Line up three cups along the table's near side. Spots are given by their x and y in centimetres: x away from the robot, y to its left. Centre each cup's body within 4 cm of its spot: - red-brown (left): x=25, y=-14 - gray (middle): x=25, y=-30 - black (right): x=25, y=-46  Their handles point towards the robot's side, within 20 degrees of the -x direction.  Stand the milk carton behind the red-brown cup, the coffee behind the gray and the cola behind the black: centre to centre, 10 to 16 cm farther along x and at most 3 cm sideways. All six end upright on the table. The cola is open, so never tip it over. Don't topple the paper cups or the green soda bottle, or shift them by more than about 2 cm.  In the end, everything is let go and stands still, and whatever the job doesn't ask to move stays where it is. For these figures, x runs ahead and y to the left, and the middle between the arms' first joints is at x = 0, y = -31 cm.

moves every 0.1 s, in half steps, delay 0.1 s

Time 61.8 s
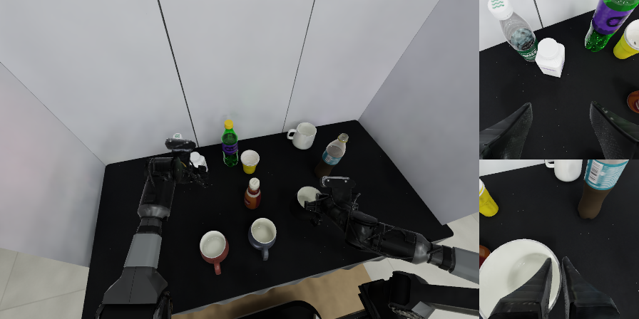C556 R564657316499574568600504497011 L461647337501587549600502493067

R527546463503514492490 L499496542508478498500
R526546472504514491490 L500498540508478498500
R524546478504512491490 L501498539508478498500
R522544485504510491490 L501496539508478498500
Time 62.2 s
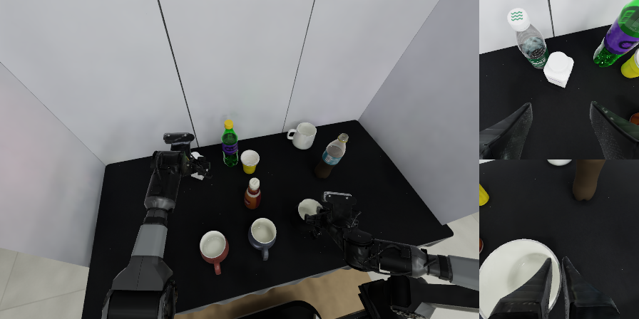C556 R566664310502574567599506490011 L459646343495585552600502506067

R520540494503508488490 L500496536508482498500
R518536498503506488490 L501498532507484500500
R516530501503504488490 L502500525507486500500
R513526502502502489490 L504502519504490501500
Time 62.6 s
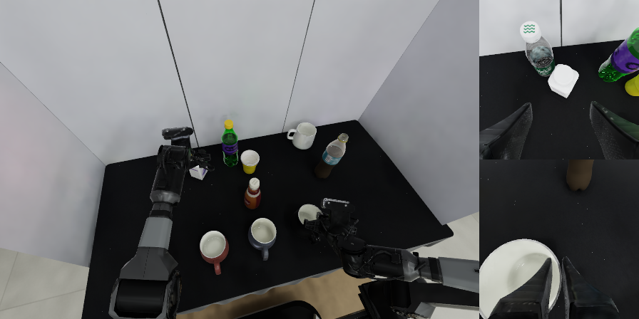C556 R567669308505574567599505487011 L458644347490583555599501516067

R515522503502502489490 L506500520506490499500
R515522503503502488490 L505500522506490499500
R517522504503502488490 L505500522506490499500
R516518505503500488490 L504502519506492499500
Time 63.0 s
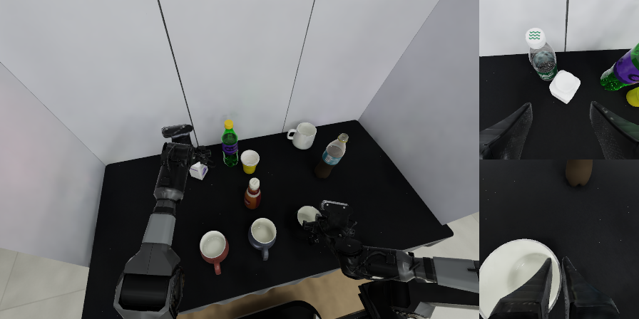C556 R567671308506574567599505486011 L458644350487582556598500522067

R516514505503500488490 L506502513504494501500
R516510505503500488490 L506504509
R518508505503500488490 L509502508
R518508505503500488490 L509502508
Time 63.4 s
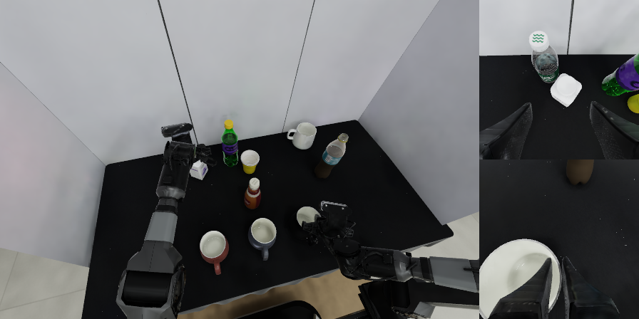C556 R566672308505574567599506486011 L458644351486581556597500525067

R518508505503502488490 L509504508
R514506504504502491490 L507502507
R513504502503502492490 L504500505
R512504500502502494490 L502498504
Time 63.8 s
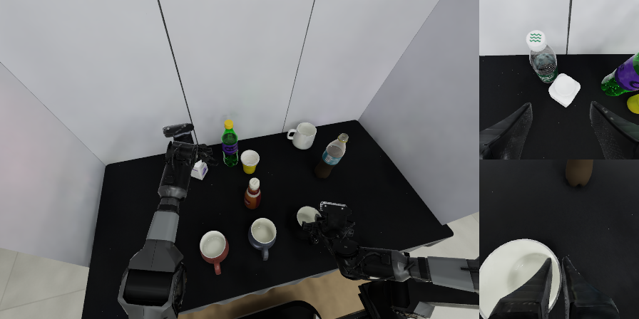C556 R567672308507573568599503487011 L459644351486581556597500525067

R510504499
R507504500
R506504499
R504504498
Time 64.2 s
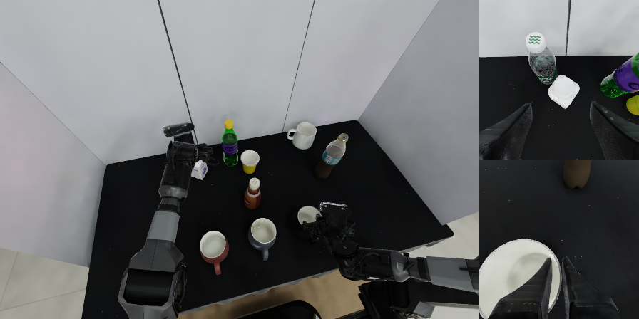C556 R568672308508572569599502486011 L459644352486581557597500524067

R504502498
R504502498
R503502499
R503502499
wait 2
R499502497498500499536 L501514510
R498500499500500500536 L500528522
R498500499500500500528 L500550536
R493500500499498502509 L498566547
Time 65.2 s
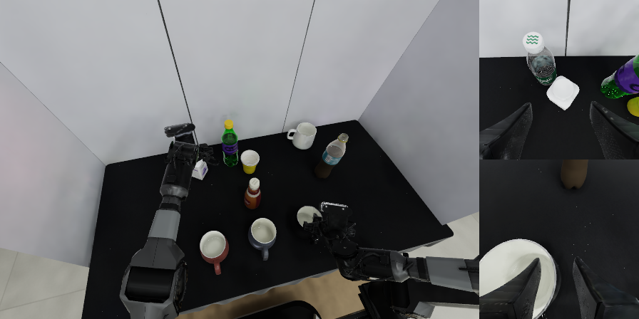C556 R569673308510572569599500486041 L459647353486581557597500524067

R493500500 L495562544
R493498500 L490558544
R493496500 L484552542
R494488498 L485538533
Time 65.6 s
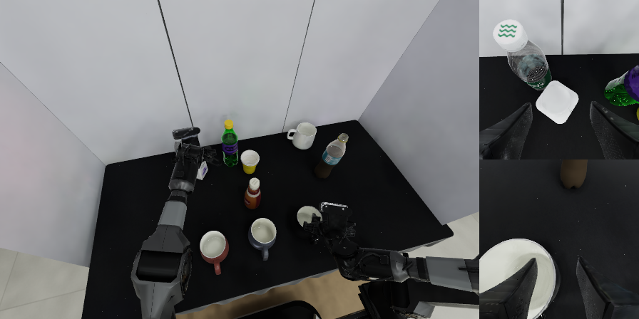C556 R569673308510572568599500486046 L460659361486581557597500523067

R494480498 L485526523
R495462497 L487512513503498499460
R497446493 L487502508503500499460
R500434486 L490498505503498499460
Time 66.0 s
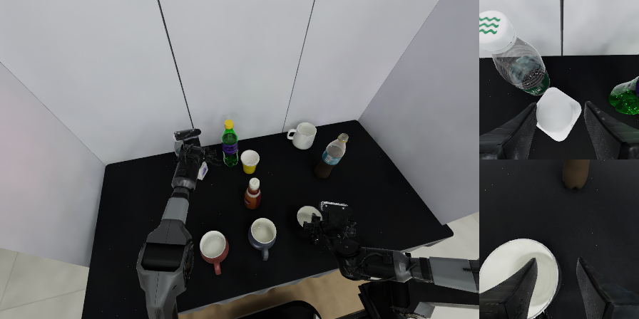C556 R568670308509573568599500487046 L459663364486581557597500523047

R502430482 L492500502500500500462
R502438482500496500500 L493500503500500500461
R502448487500490500500 L493500503500500500461
R501466491500490500500 L494490501
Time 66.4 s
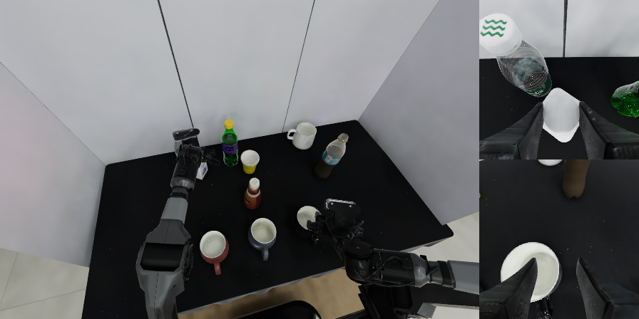C556 R568661305508573568599501488046 L458663364486581557597500524040

R501480496 L498480499
R500488500 L502468494
R500490500 L504456491
R500490500 L503450488
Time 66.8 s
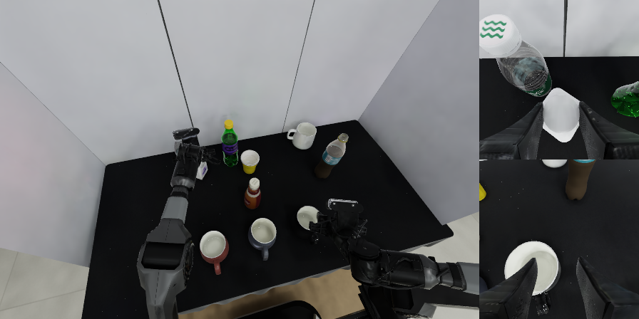C556 R568658305506573568600500492046 L458663364486582556597500524040

R500492500 L503450492
L507450490
L509450489506504499490
L512448489506504499490
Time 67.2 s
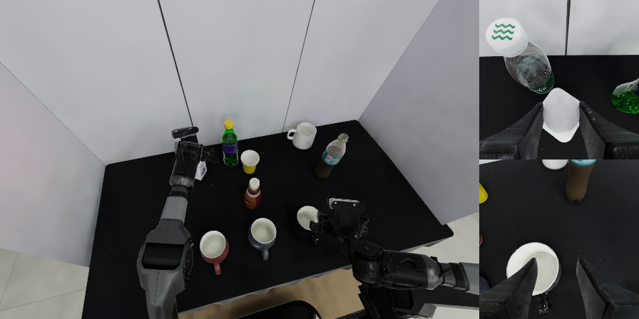C556 R568657305505573569600501491046 L458660362485583554597501525040

L514448490507504500490
L514448490507504500490
L515448488507504500490
L513454492506502499490
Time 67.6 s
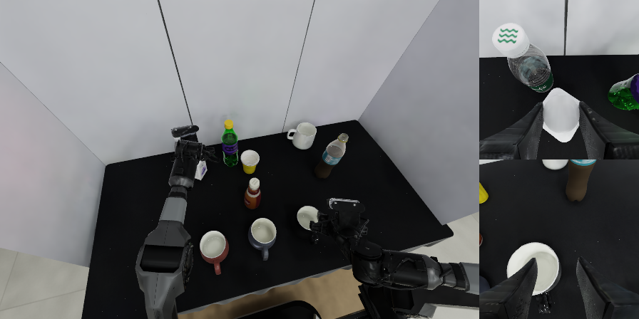C556 R568657305505573569600501492046 L459658362486583555597501524040

L509460494506502499490
L508466496506502499490
L507468497507502500490
L507468497507502500490
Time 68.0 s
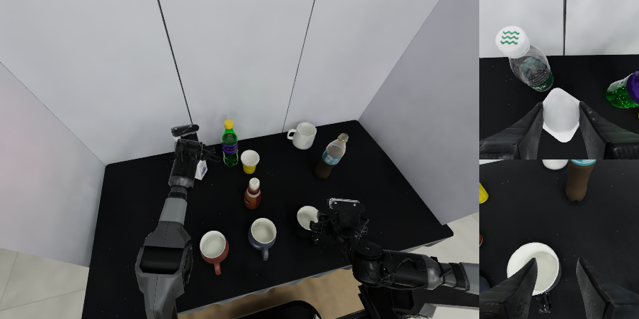C556 R568657305505573569600501492046 L459656361486583554597501524040

L507468497507502500490
L507472497506502499490
L506484499
L504494501
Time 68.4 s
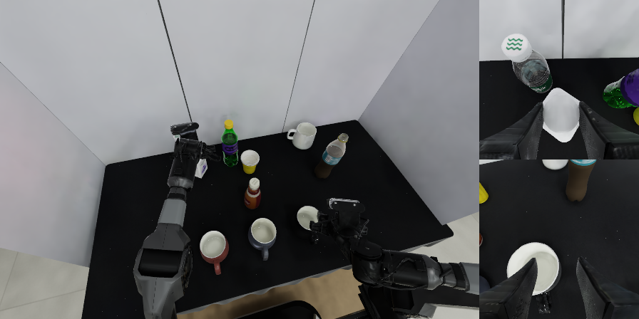C556 R568657305505573569600501492046 L460653361486581556597500523040

hold
hold
hold
hold
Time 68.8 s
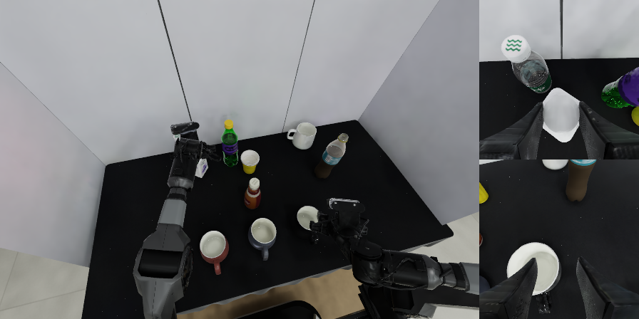C556 R568657305505573569600501492046 L460652361487581557597500523040

hold
R504500512496498507508 L508492484
R509498523491496511508 L516486468500498500490
R514496540490488519517 L527482444
R515494553491482525513 L531480432503494499490
R509496544493482522507 L523486446
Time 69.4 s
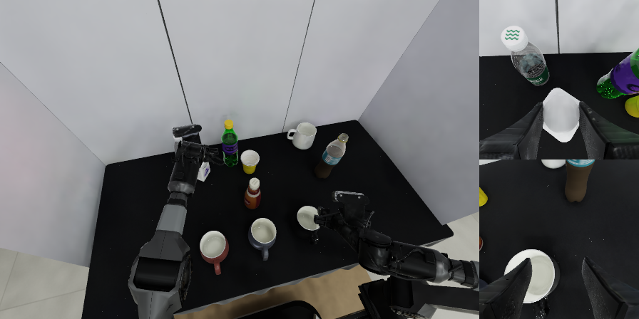C556 R571656309500576565600507493061 L464650354487582556597500522040

R510496547503478521513 L517494444502498501490
R513496554511476519513 L514504435
R509496544511480517507 L507508445
R509492544518480512514 L507514442502502501490
